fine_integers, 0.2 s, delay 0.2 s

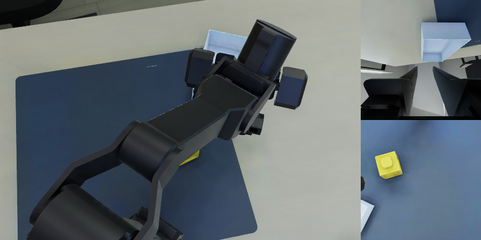R 244 -267 108, 63 -43 -64, 56 83 0, 33. Camera -124 -5 702, 45 -17 -87, -34 -94 1
24404,-26673,10761,6702,21858,-3161,3276

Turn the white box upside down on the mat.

25836,-28468,6836,6768,21883,-3036,2866
